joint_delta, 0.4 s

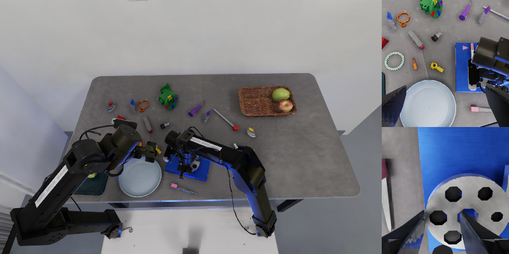R joints 51 116 93 -66 1 -21, 248 -2 71, 0 1 -100, 95 -31 0, 37. L joints -52 72 102 -86 -26 -31, 215 152 355, 63 -15 -76, -23 -97 0, 85. Camera -121 -34 986, 53 2 -85, -1 -100 -3

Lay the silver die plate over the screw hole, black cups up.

R504527509510505479463
